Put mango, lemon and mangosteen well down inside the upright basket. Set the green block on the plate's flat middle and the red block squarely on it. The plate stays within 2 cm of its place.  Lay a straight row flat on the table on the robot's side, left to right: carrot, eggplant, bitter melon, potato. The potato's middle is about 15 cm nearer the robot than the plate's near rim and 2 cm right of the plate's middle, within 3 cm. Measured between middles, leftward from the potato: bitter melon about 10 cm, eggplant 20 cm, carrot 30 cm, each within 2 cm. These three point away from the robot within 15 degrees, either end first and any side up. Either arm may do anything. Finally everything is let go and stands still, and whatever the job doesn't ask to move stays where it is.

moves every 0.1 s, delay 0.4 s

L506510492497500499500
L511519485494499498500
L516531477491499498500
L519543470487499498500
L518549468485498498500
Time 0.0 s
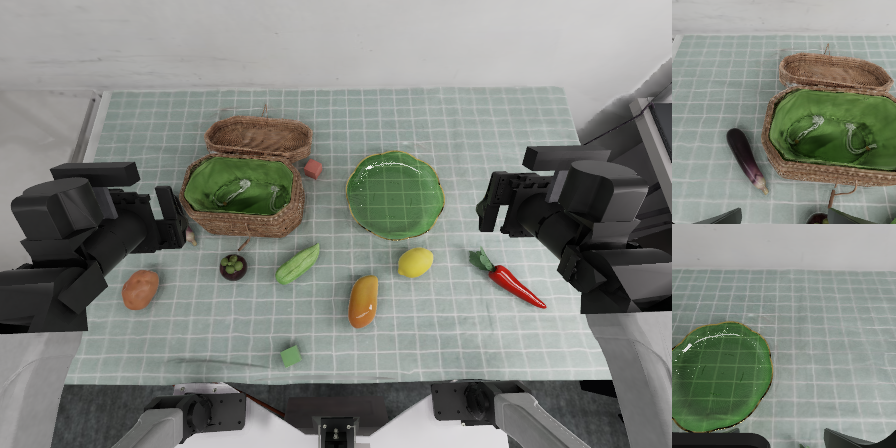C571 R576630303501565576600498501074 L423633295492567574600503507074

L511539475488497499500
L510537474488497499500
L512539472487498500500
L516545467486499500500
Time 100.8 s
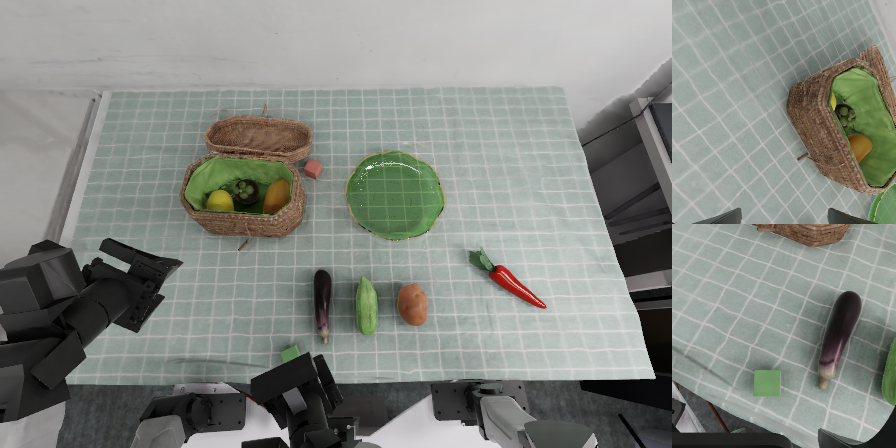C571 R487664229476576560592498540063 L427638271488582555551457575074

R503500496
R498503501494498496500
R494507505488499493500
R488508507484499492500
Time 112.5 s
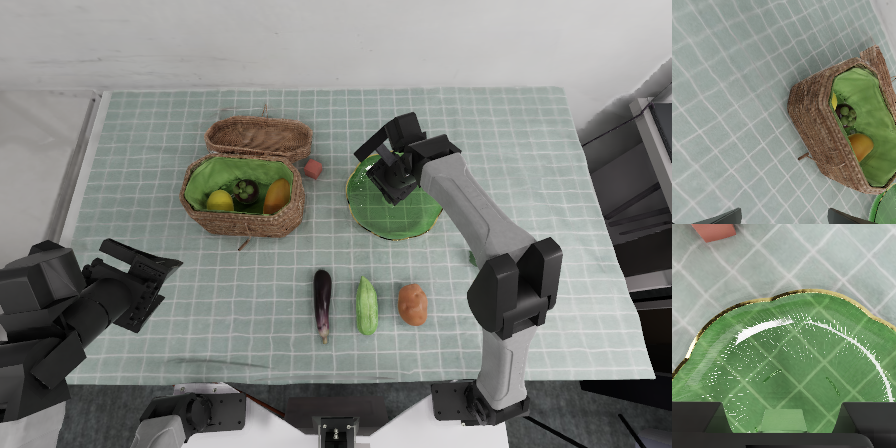C571 R536678331476593527570497571025 L427639271488583555551458575074

R507522500496501499490
R506518500497501499490
R505518500497501499490
R505518499497501499490
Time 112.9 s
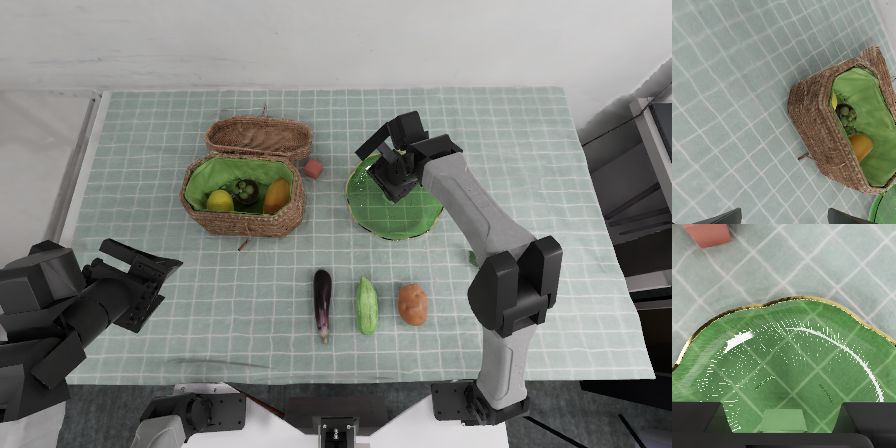C571 R536679333475592529569496572025 L427639271488583555551458575074

R506518499497501499490
R506516498497501499490
R504512498
R502505499
hold
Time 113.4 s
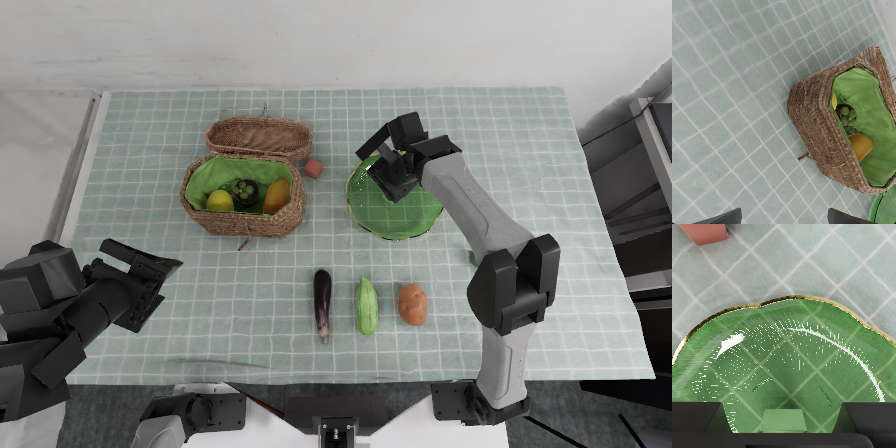C571 R537680333475593529569496572025 L427639271488583555551458575074

hold
hold
hold
R500499499500499500540
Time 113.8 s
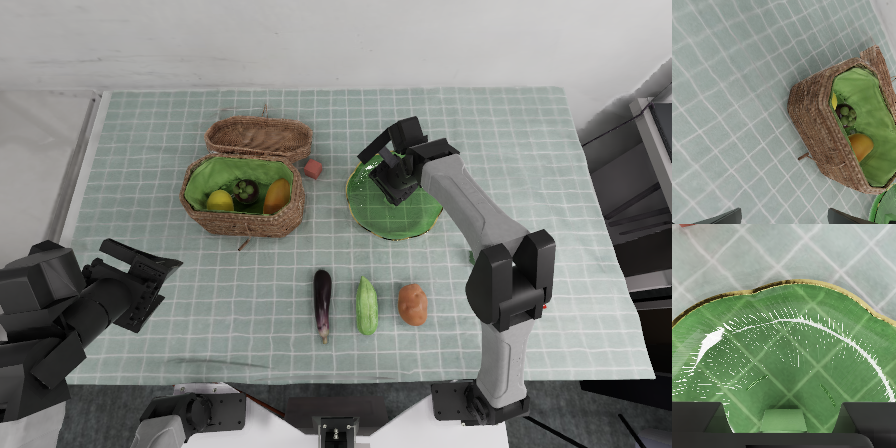C571 R538684333476593526570498572025 L427639271488583555551458575074

R501500499500499499540
R500488502502499500540
R499476506505499501519
R496456505506499503500
R493436504508498505500
R478439508512495510500
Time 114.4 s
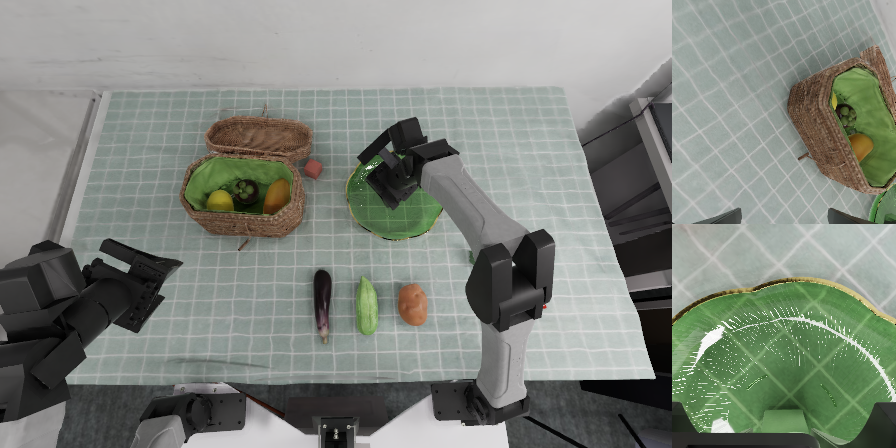C571 R538684332476594526569498572060 L427639271488583555551458575074

R465449510515492514500
R457463514516491518495
R455477512514489518495
R454486511512488519500
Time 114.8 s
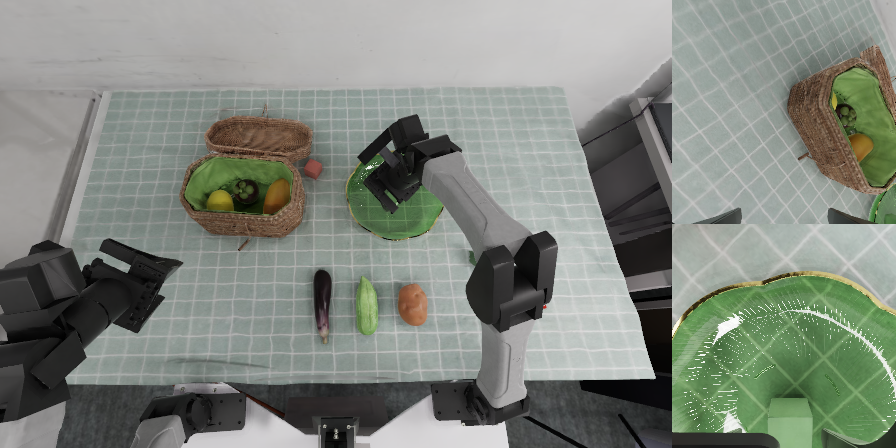C571 R538680331475594523568500573069 L427639271488583555551458575074

R455487512511488519500
R454485512512487518500
R452486510511487517500
R454493505508487515500
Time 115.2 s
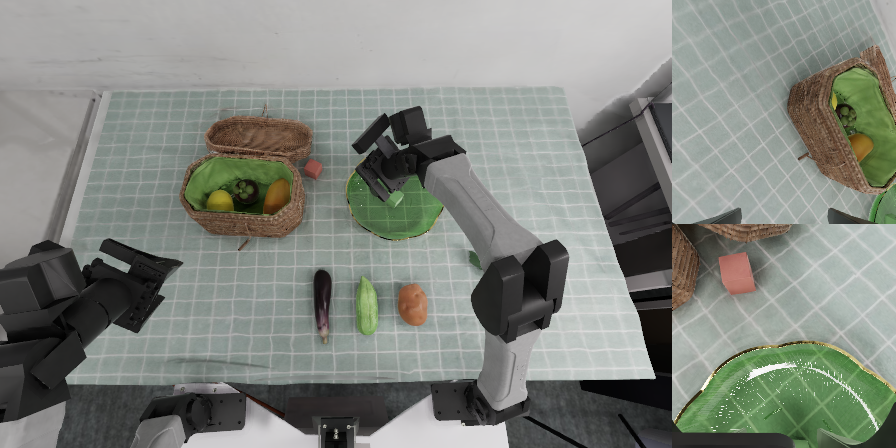C571 R528674338458583536563498577062 L427639271488583555551458575074

R458500502506488512500
R465507500503490509500
R472512498500492507500
R477512499499495504500
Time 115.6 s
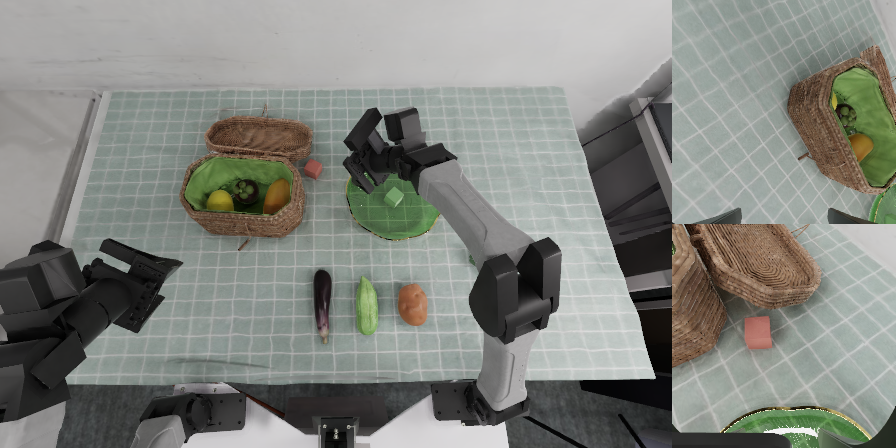C571 R515670345438566543555496584063 L427639271488583555551458575074

R481510500498497503500
R483506501
R483500504
R483494507
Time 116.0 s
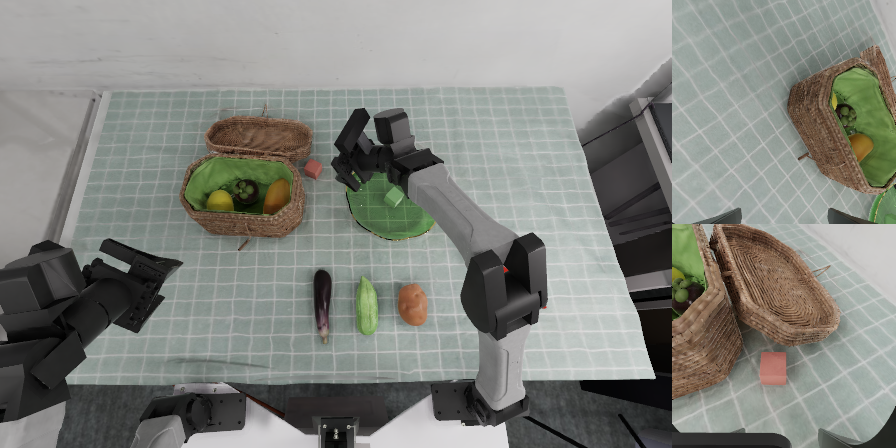C571 R505671347428557541547496588063 L427639271488583555551458575074

R483492508502500502500
R483493508502500502500
R485494506
R488494505
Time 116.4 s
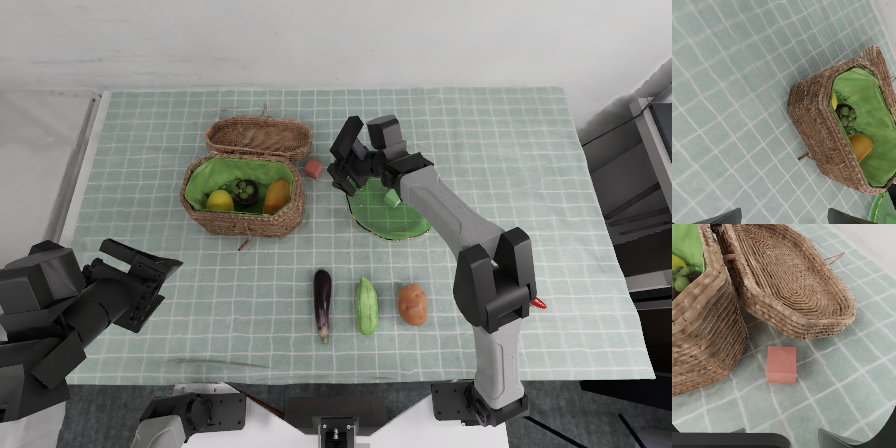C571 R503677346428558537545499589063 L427639271488583555551458575074

R491492505
R492491505
R492490505
R492491505
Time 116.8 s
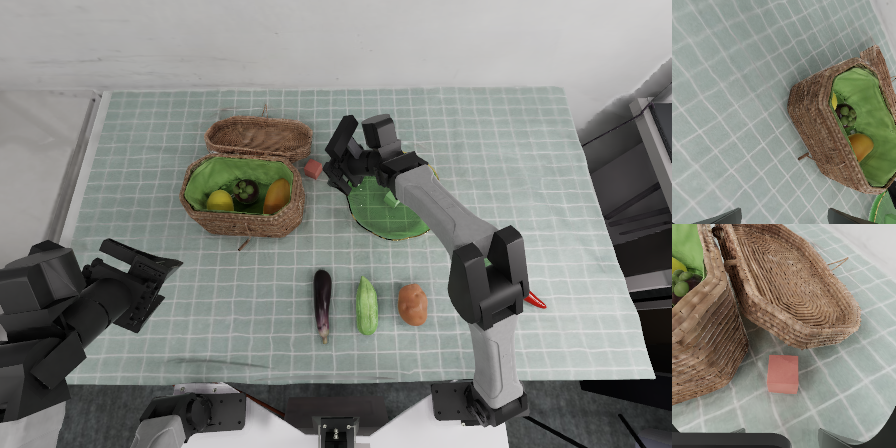C571 R500677347427558537544498590063 L427639271488583555551458575074

R493493504
R496497502
hold
R501502501
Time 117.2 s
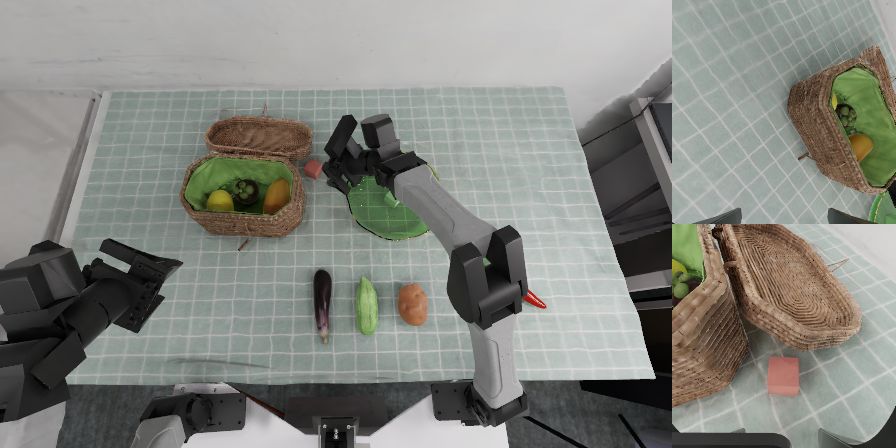C571 R500677347427557537544498590063 L427639271488583555551458575074

hold
hold
hold
hold
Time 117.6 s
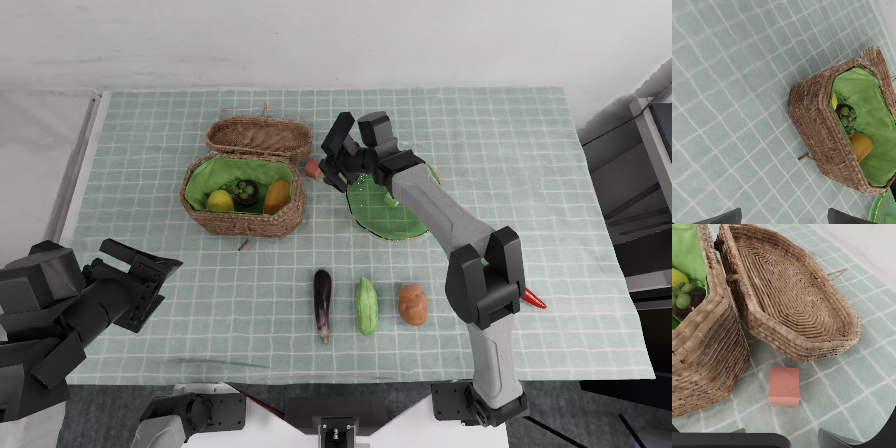C571 R498675348426556538545498589063 L427639271488583555551458575074

R491507505
R481515510
R474521512499501501500
R472525509
R477520508
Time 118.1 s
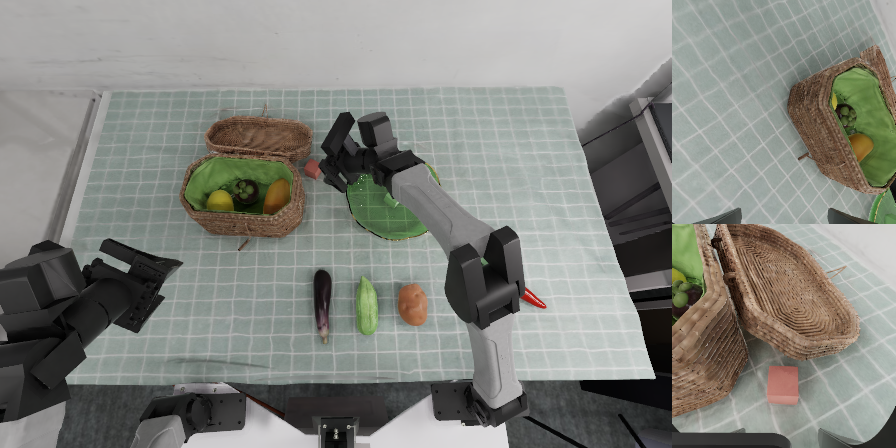C571 R498676348427556538545498589063 L427639271488583555551458575074

R483514508
R492505505
R498501501
hold
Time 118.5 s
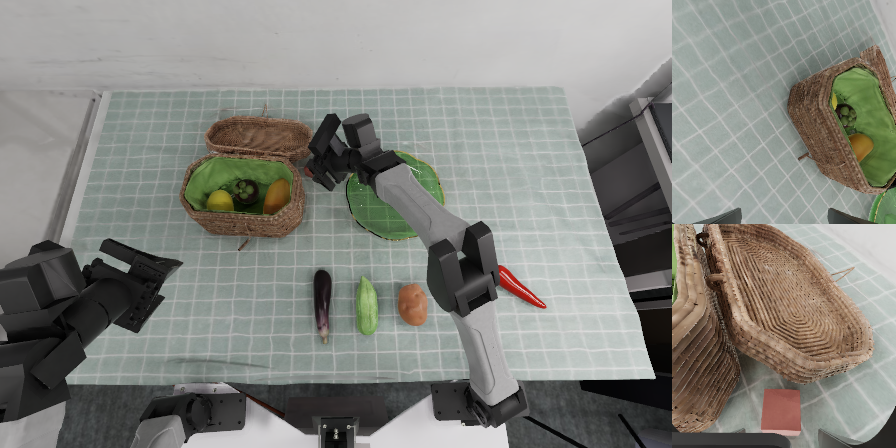C571 R489682352426555538545498589063 L427639271488583555551458575074

R501501498
R501501498
R501501498
hold
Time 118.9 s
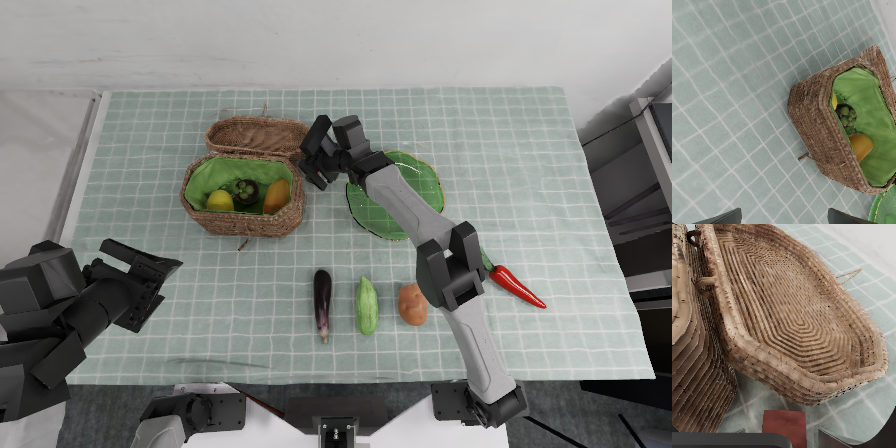C571 R486684354426555539545498589063 L427639271488583555551458575074

hold
R500500499500500500460
R500500500500500500460
R500500500500500500460
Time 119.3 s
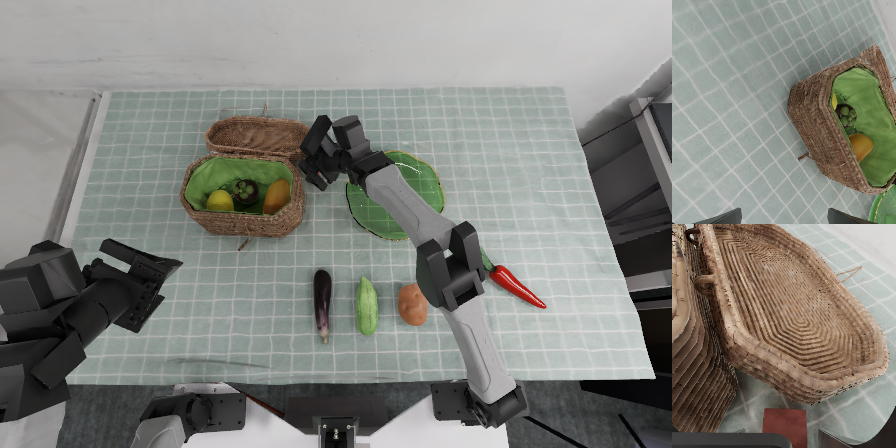C571 R486685354426556539546498589063 L427639271488583555551458575074

R500500500500500500473
R500500500500500500476
R500500500500500500476
R500500500500500500476
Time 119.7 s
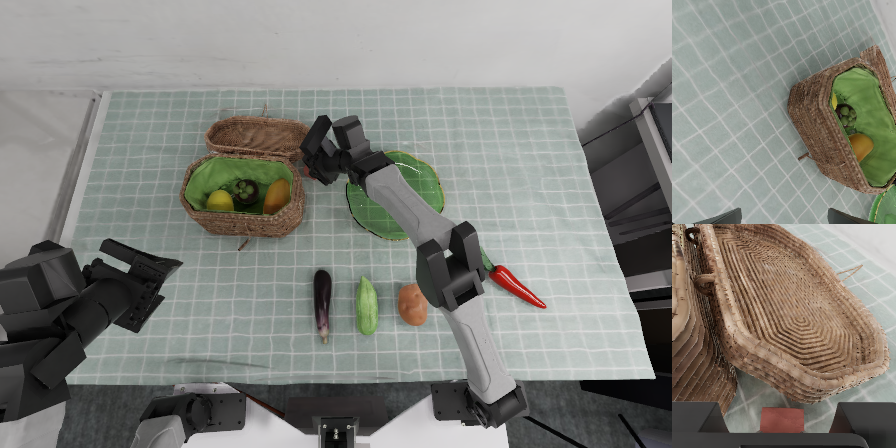C571 R486685353426556539546498589026 L427639271488583555551458575074

R508491500501501500490
R517483500501502500490
R528477494
R536470491
R538466491
R526468495504499502490
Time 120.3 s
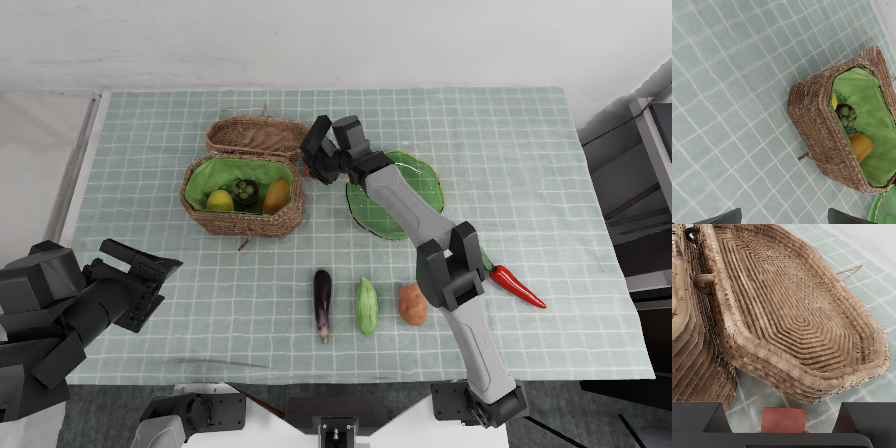C571 R486685353427556538546499589025 L427639271488583555551458575074

R519469496505497502490
R515470495505496502490
R515472494504496502490
R516472495504496502490
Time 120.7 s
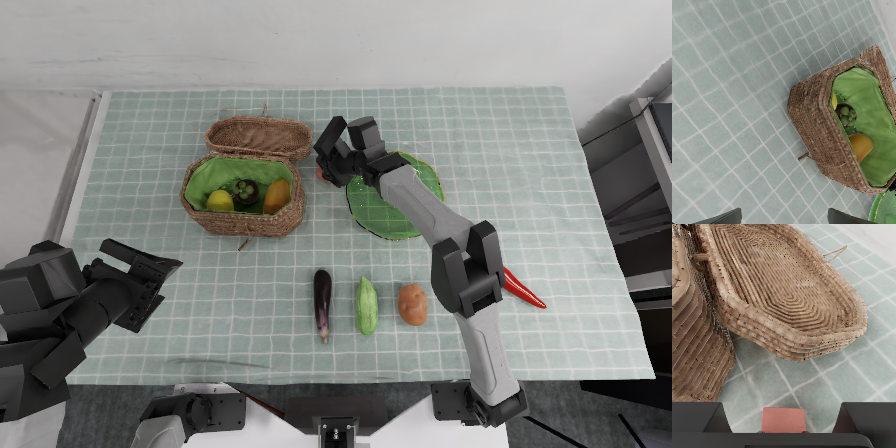C571 R496683351429559539549501587025 L427639271488583555551458575074

R515473495504496502490
R514474495504496501490
R512475494504497501490
R512475494504497501490
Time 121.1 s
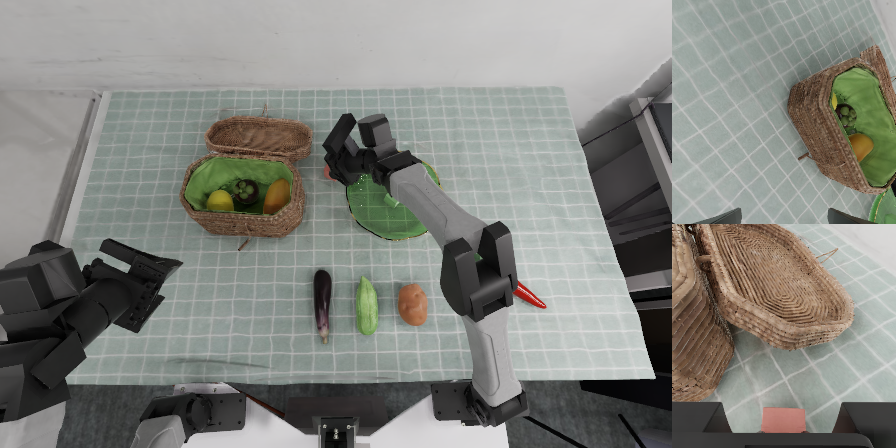C571 R500681350429558539549501587025 L427639271488583555551458575074

R512475495504497502490
R510475496505497502490
R508477496504497502490
R506479496504497501490
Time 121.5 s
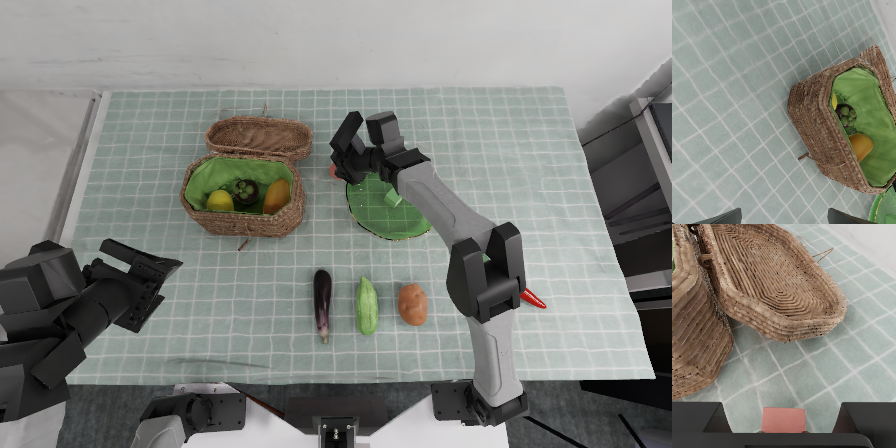C571 R503679350429558539548501588025 L427639271488583555551458575074

R504479496504497502490
R504479497504497502490
R504478497504498502490
R504480498504498501490
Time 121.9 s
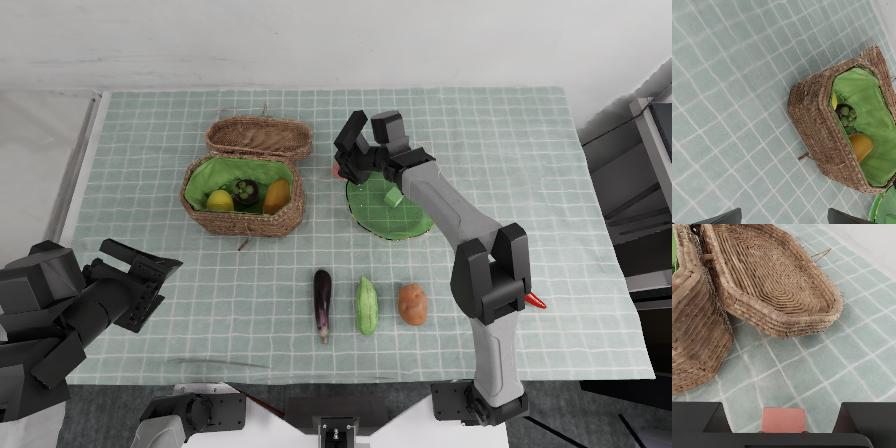C571 R505678350428558538548501588025 L427639271488583555551458575074

R502486499503499501490
R501495499
R501504499
R501506500
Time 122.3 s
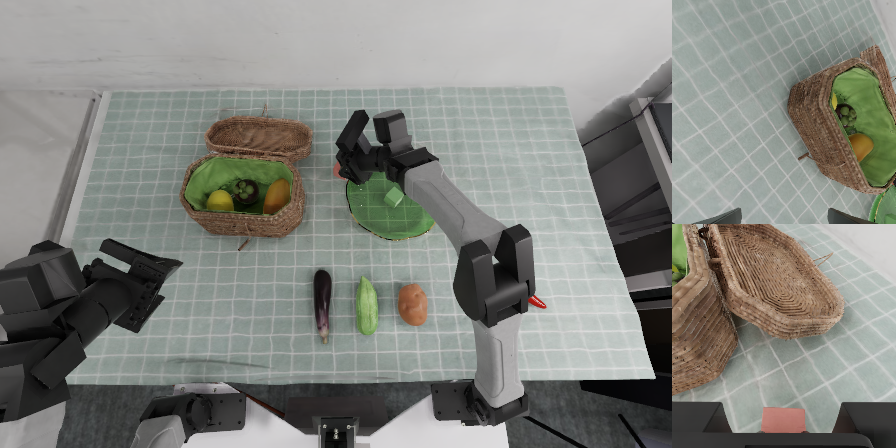C571 R506675349427557538547500589025 L427639271488583555551458575074

R500504501
R500504501
R500504501
R500504501
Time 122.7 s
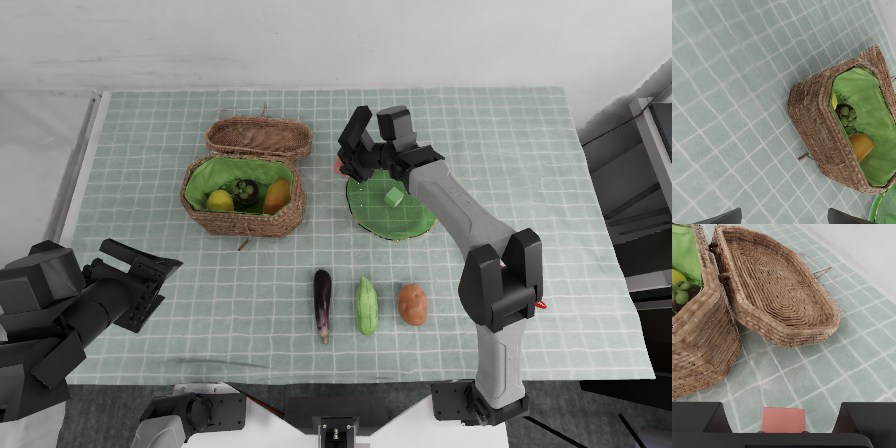C571 R506672349426555539546499589025 L427639271488583555551458575074

R500504501
R500504500
R500503500
R500504500
R510493495500501499490
R519483490500503499490
R535469482501506500490
R545450479503509500490
R546447480505510501490
R542457482505510501490
R539474480503509500490
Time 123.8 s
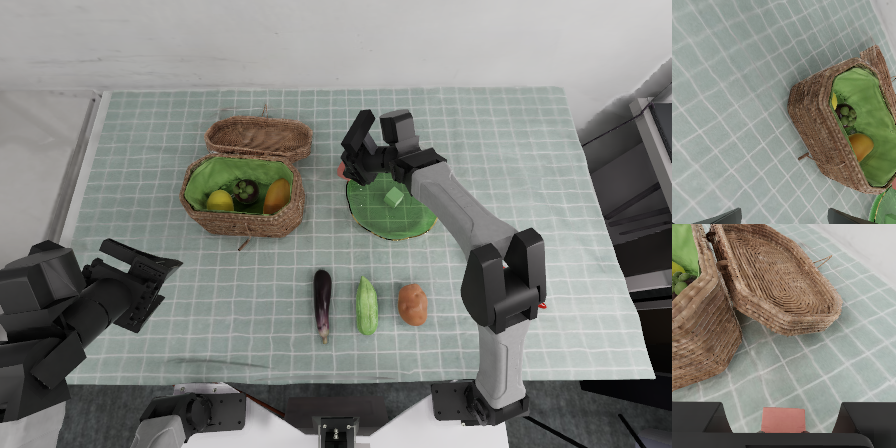C571 R510674346428558538547501588025 L427639271488583555551458575074

R526490485500507499490
R525501486500508499490
R527507485501508500490
R531510482500509500490
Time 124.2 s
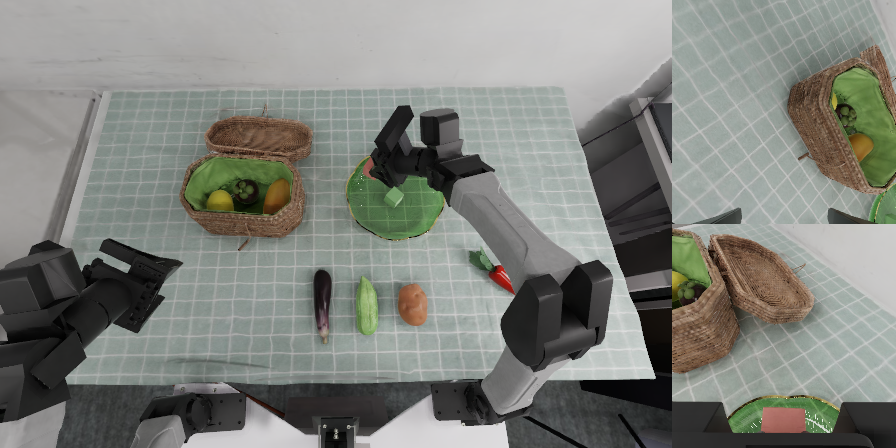C571 R525660340431555547555498584025 L427639271488583555551458575074

R523503489500508500490
R512504494500505500490
R503505498502503500490
R503509497
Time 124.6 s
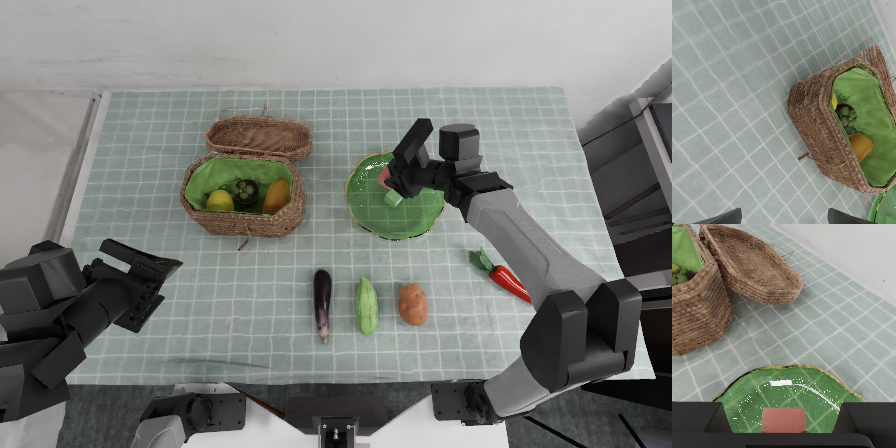C571 R534664335434556551560498580025 L427639271488583555551458575074

R503510496
R503509497
R503508498
R503509499499503500490
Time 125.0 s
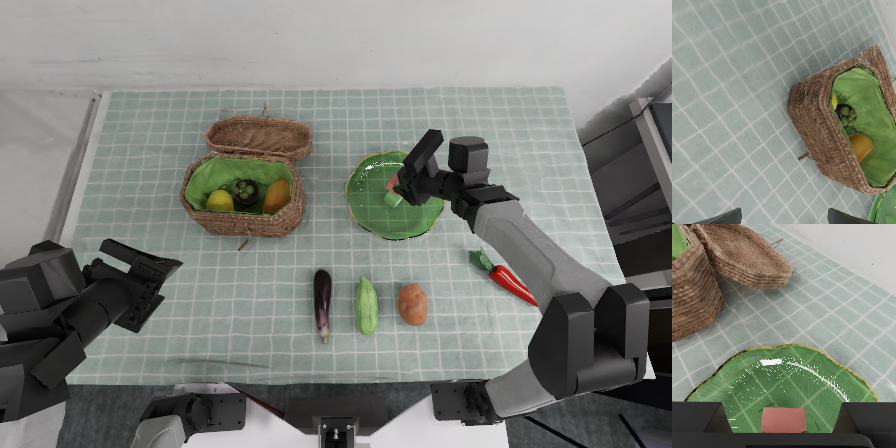C571 R538668334436555554563498577025 L427639271488583555551458575074

R504510498498503500490
R504512498498503500490
R504514498497503500490
R503512498497502500490
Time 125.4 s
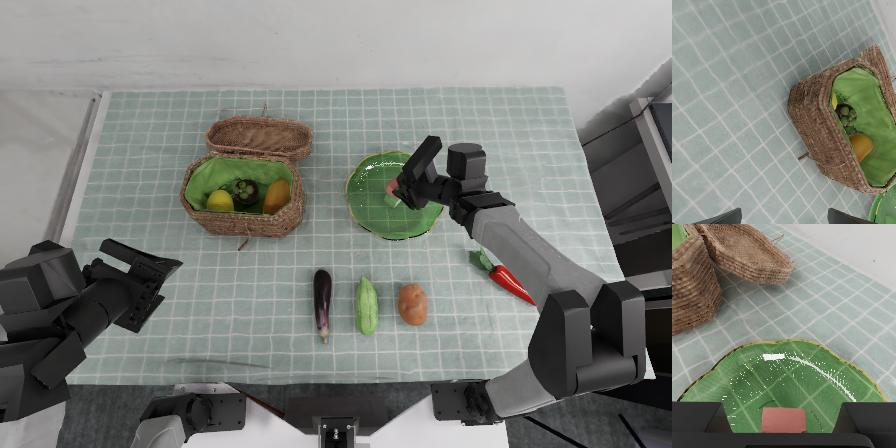C571 R538671333436554554563497577025 L427639271488583555551458575074

R503511498497502499490
R502510499497502499490
R502510498497502499490
R502510498497502499490
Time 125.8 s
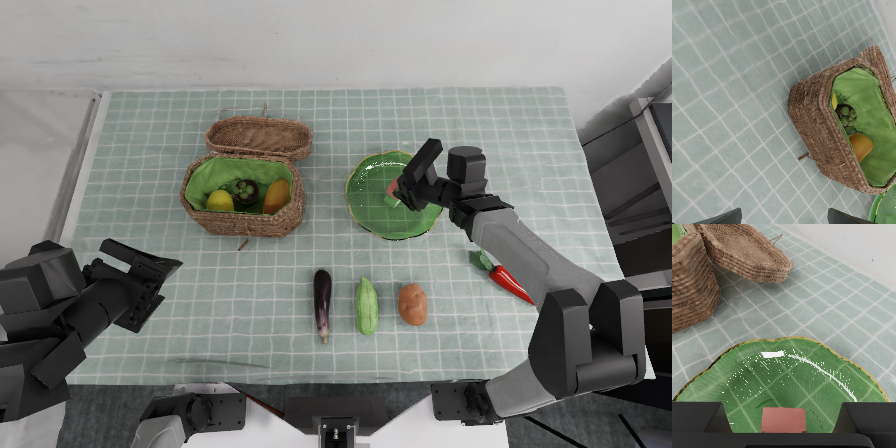C571 R539672333436554555564496577025 L427639271488583555551458575074

R502510498497502499490
R502509499497502500490
R501508499
R500504499
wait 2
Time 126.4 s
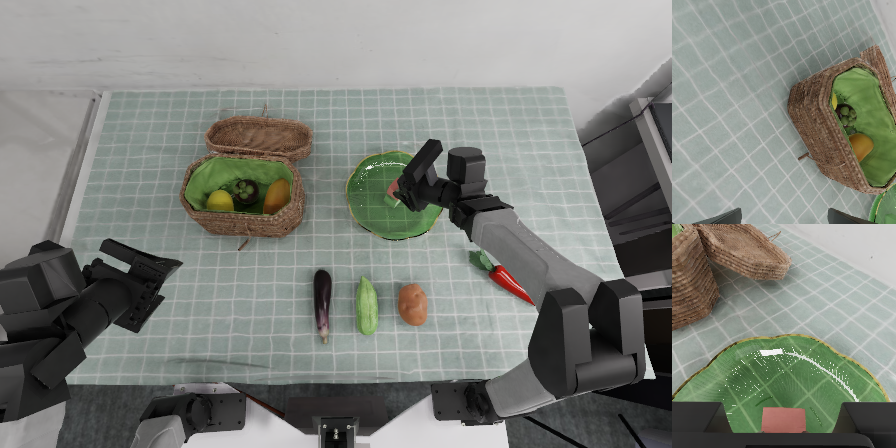C571 R539673333437555555564497576025 L427639271488583555551458575074

hold
R500499500500499500540
R501500499500499499540
R502486500503499499540
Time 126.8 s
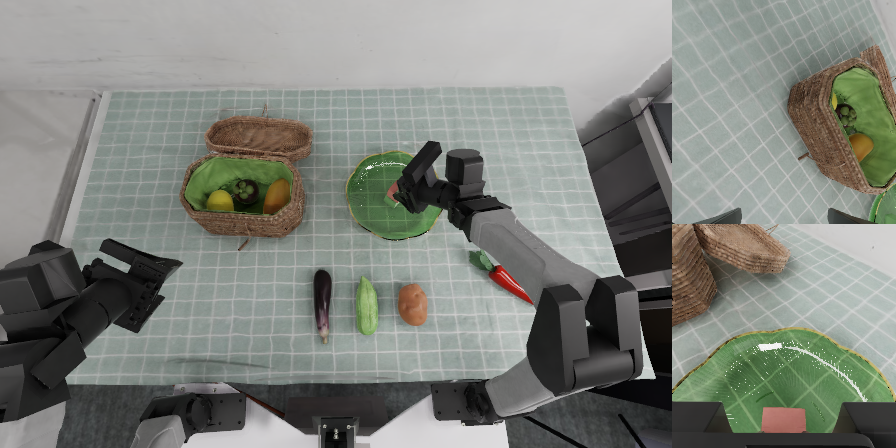C571 R539675332438556555565498576025 L427639271488583555551458575074

R503472501506499500519
R513453495506500498500
R523435490507500496500
R529431488510500493500
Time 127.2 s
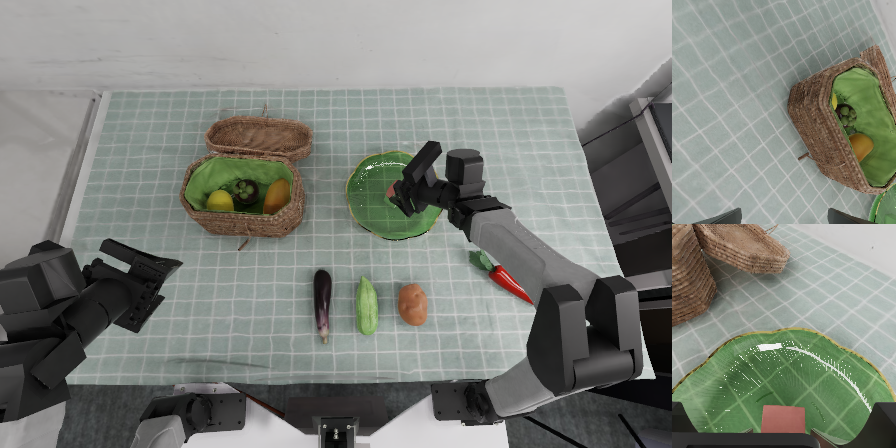C571 R539675332438556555565499576059 L427639271488583555551458575074

R530435491512499491500
R530448486509499489500
R522462492508498491500
R524469491507498490500
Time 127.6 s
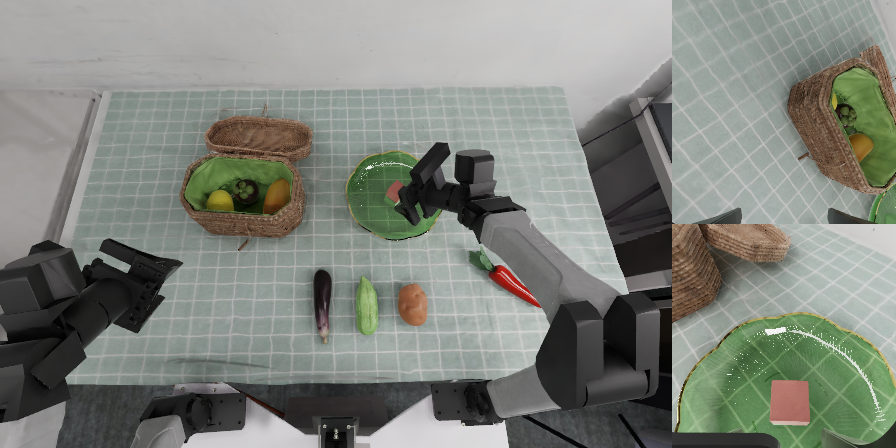C571 R544670326440561552567502574069 L427639271488583555551458575074

R528471486505498488500
R533470480504499486500
R526468490508499489500
R526471490507498488500
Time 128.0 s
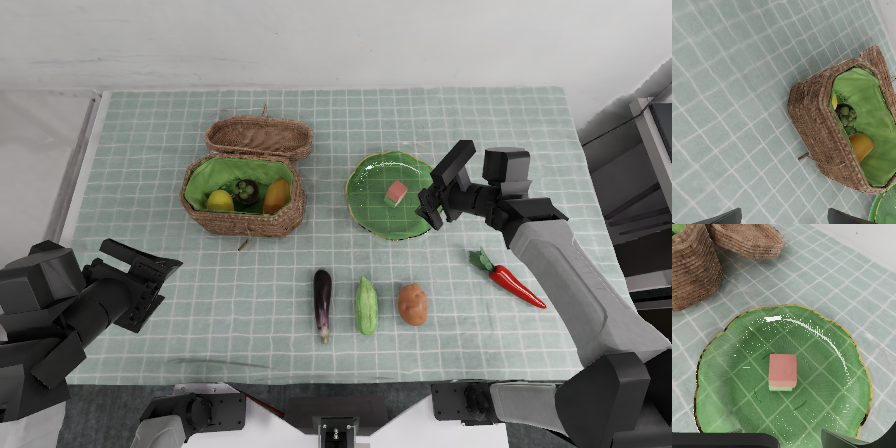C571 R553661320446566552567497574069 L427639271488583555551458575074

R529477484503498488500
R534480478500498487500
R527478488504497489500
R526477489504496489500
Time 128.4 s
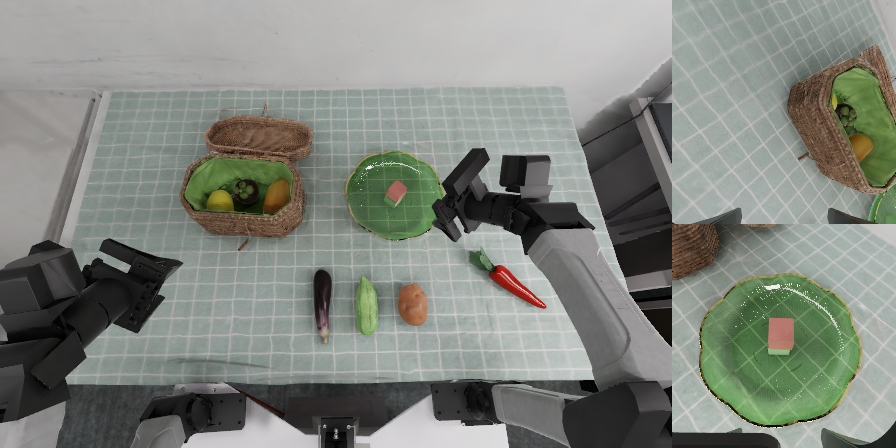C571 R562659313453574549567494574069 L427639271488583555551458575074

R528479485502496488500
R534482479500497487500
R527481488503497489500
R528481488503496490500
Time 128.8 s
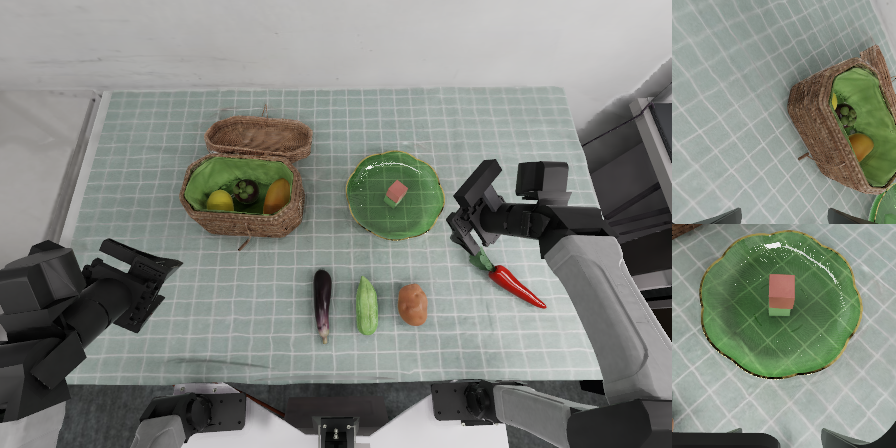C571 R571660304461582542567494574069 L427639271488583555551458575074

R529484483500496490500
R535485478499496489500
R528484487502496490500
R528486486501496490500
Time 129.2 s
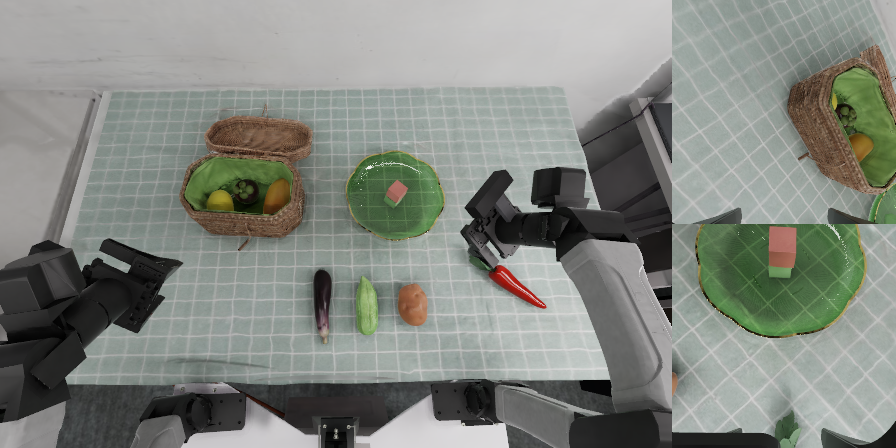C571 R579660297468588535566494575069 L427639271488583555551458575074

R529490481499496491500
R534493476496497490500
R527492482498496492500
R526496481497496493500
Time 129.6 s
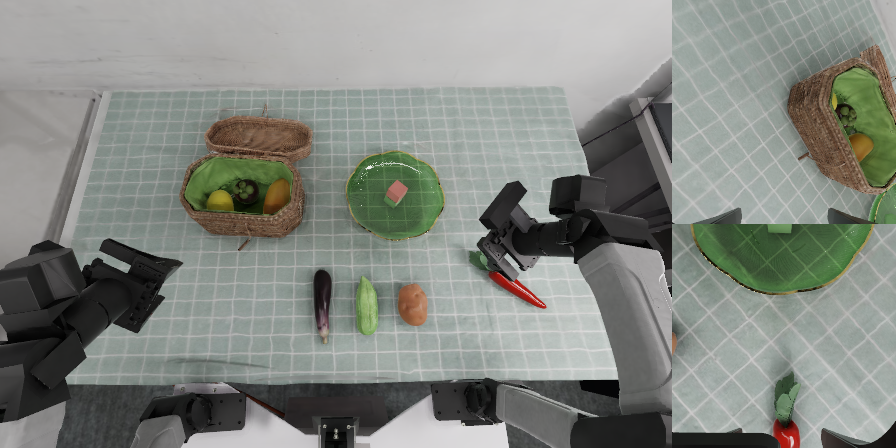C571 R588661289475593528566496575069 L427639271488583555551458575074

R525500480496496494500
R525502479495497494500
R521504480494496495500
R517503484495496496500
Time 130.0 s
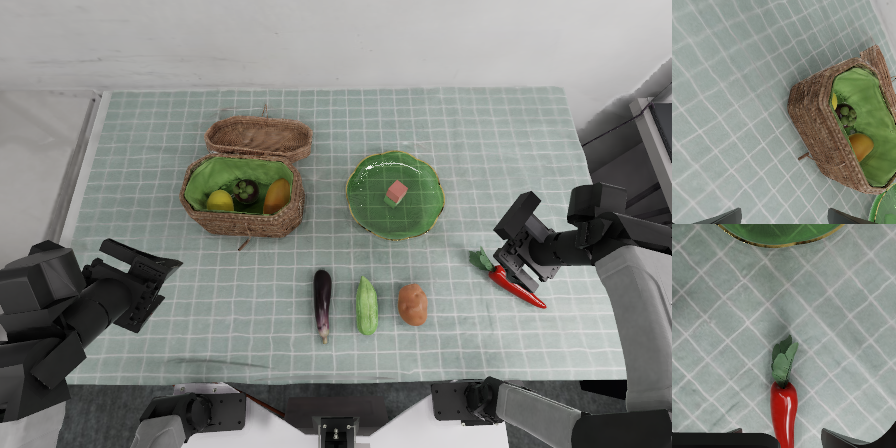C571 R598661283481596521566497575069 L427639271488583555551458575074

R510507490497496497500
R503510495498496499500
R500510498499496499500
R500508501500497499500
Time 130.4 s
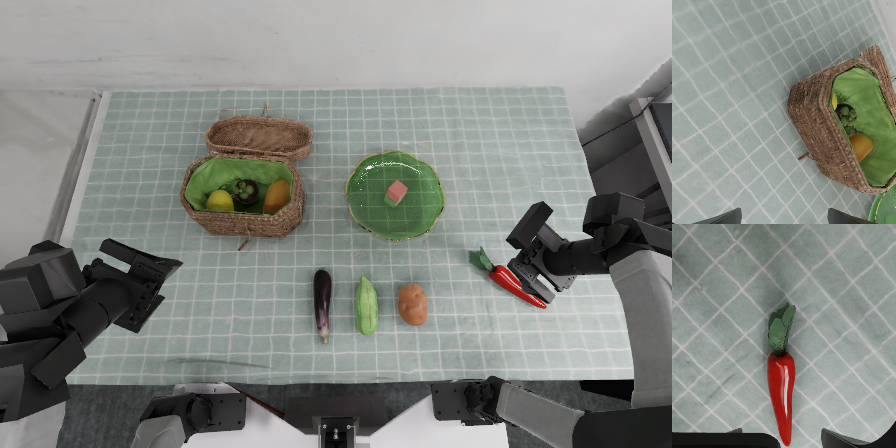C571 R605663277486598516567498574069 L427639271488583555551458575074

R499507501500497499500
R499508501500497500500
R498508501
R498506502500497500500
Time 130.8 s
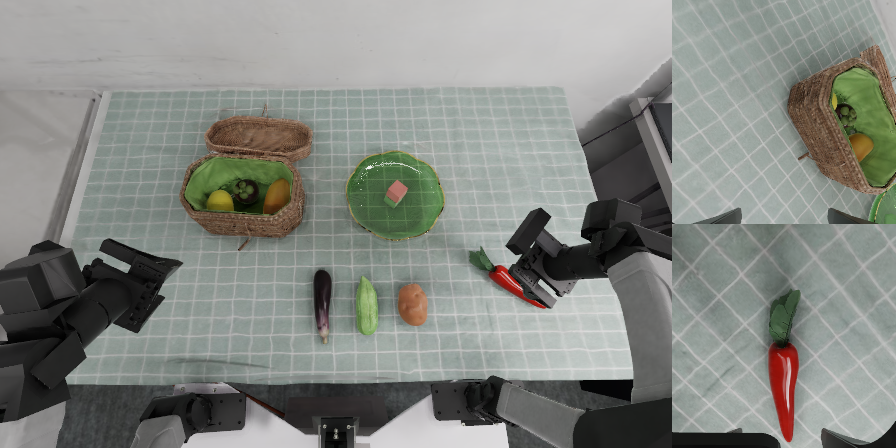C571 R607666276486598513566499575069 L427639271488583555551458575074

R498503501500497500500
R498500501501497499500
R498499501501497499500
R499499501
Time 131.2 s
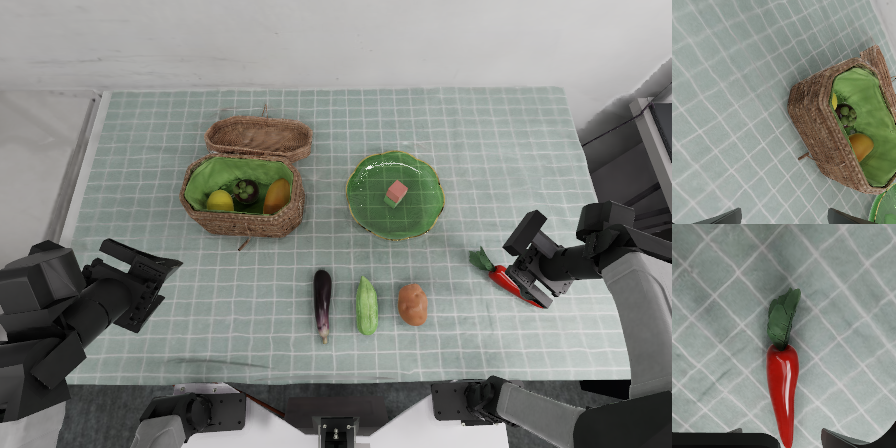C571 R607669276486598513566499575069 L427639271488583555551458575074

R499498502
R499498502
R499498501
R499498501
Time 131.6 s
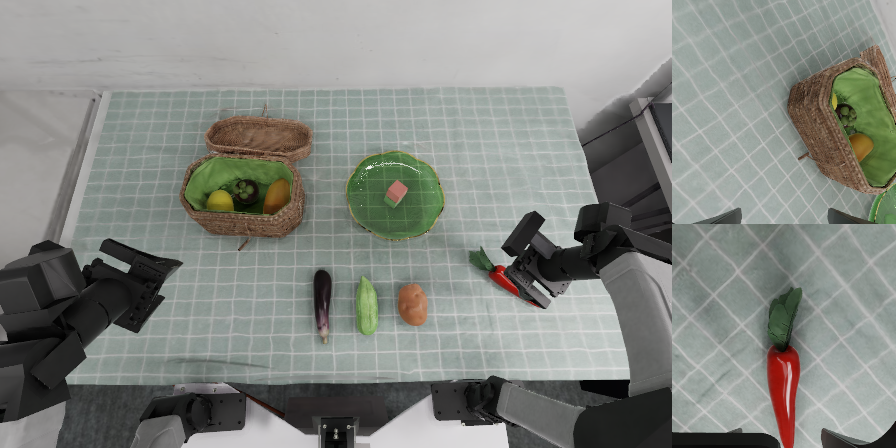C571 R607670275486598513566499575069 L427639271488583555551458575074

R500498501
R500497501
R500497501
R500497501
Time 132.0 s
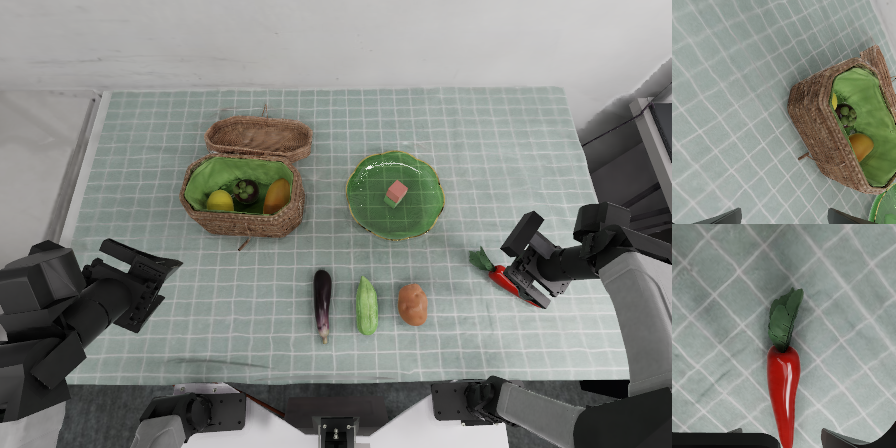C571 R607670276486598513565499576069 L427639271488583555551458575074

R500498500
R500498500
hold
hold
hold
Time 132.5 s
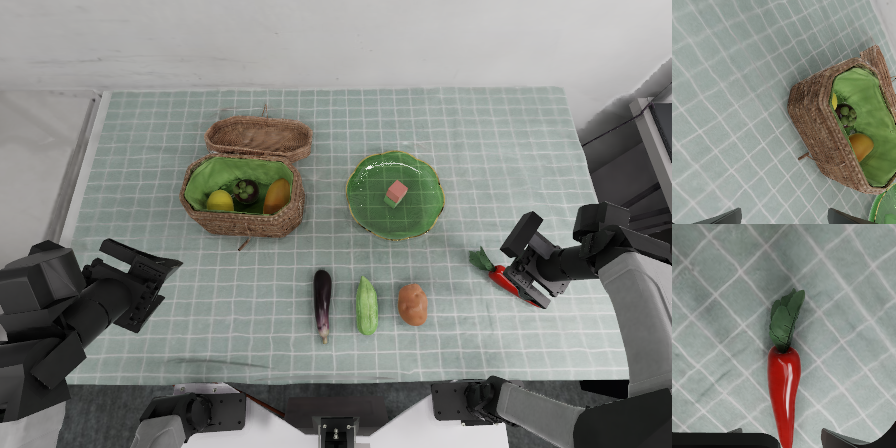C571 R606669276486598513564499576069 L427639271488583555551458575074

hold
R497514502500502500500
R494528504500504500500
R490537502498506502500
R489539500496508503500
R491535499495507503500
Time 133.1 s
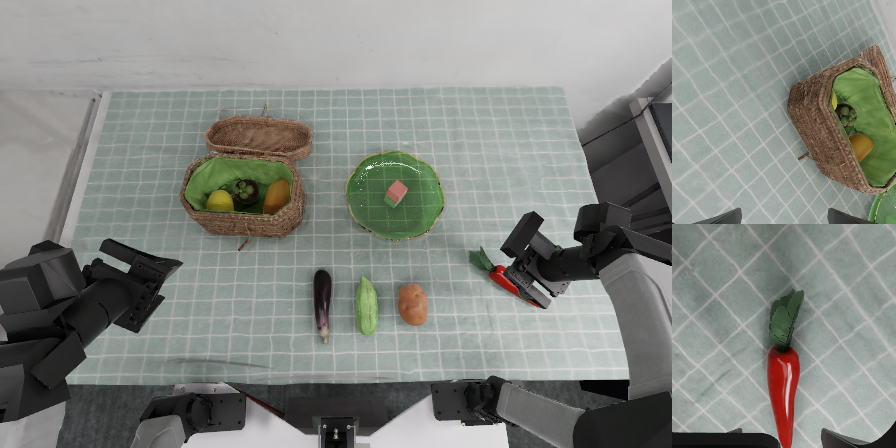C571 R607669276487598514564497577069 L427639271488583555551458575074

R491531497495506503500
R494521496495504503500
R496514495495504502500
R497510496496503502500
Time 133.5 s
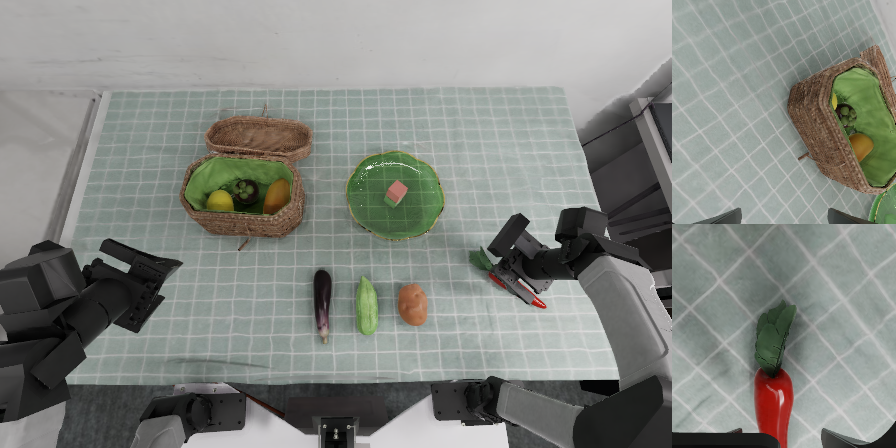C571 R605678279489598519566493575069 L427639271488583555551458575074

R498509496496503502500
R498509495496503502500
R498509495496502502500
R498507496497502501460
